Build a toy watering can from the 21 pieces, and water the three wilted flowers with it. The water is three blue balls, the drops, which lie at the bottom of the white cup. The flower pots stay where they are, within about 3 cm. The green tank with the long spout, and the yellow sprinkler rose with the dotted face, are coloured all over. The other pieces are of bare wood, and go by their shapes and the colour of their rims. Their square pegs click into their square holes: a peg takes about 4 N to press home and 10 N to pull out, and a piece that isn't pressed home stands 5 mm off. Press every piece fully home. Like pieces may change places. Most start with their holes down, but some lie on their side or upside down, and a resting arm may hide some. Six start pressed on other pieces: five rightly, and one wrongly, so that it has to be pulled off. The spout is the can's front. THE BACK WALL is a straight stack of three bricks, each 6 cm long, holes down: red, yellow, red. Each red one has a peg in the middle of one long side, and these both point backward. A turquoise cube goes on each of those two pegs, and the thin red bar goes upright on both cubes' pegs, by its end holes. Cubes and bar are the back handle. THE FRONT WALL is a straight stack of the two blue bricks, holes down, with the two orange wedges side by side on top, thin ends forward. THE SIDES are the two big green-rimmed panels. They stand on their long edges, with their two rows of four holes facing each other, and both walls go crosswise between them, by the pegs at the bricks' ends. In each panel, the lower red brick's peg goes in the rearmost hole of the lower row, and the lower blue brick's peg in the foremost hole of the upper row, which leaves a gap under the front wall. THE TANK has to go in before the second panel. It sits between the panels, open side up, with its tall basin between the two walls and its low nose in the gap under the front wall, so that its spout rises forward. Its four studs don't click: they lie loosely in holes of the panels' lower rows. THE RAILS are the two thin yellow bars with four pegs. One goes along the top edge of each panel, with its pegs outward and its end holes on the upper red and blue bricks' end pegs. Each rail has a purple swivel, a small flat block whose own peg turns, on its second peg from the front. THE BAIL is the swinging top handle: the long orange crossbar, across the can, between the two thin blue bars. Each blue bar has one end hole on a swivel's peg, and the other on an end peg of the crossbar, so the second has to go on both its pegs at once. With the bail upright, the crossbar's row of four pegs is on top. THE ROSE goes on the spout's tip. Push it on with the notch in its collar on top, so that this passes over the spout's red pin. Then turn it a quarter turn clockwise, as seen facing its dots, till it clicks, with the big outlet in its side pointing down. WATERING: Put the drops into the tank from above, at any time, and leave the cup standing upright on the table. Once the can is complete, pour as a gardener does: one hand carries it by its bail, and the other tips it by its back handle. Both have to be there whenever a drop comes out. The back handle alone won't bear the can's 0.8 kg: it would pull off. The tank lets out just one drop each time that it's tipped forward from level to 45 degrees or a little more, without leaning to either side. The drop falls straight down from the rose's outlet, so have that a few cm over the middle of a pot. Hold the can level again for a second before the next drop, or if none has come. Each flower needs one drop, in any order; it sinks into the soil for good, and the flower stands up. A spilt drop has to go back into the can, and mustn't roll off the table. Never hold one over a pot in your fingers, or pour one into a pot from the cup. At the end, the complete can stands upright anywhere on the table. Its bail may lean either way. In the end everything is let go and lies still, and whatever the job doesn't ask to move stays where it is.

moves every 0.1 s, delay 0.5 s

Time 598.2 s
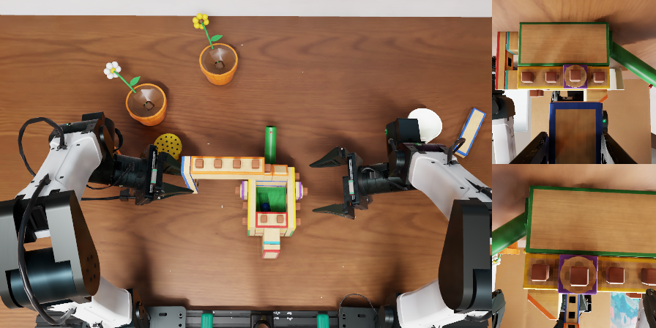C570 R529704307413550501501504400090 L473692310587550499502498600031

R495500499
R496500499
R497500499
R497500498
R497500498
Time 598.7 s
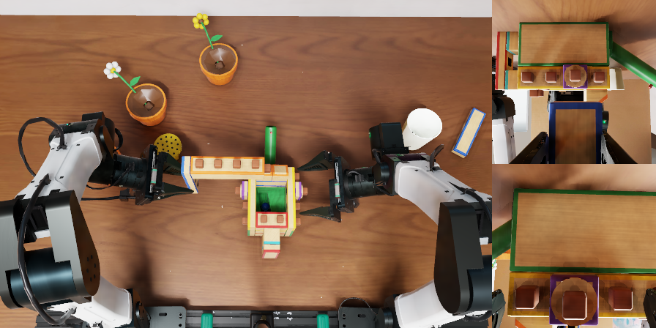C570 R524707306413549501500501400090 L473692310587550499502498600031

R497500498
R498500499
R498500499
R498500499
R498500499
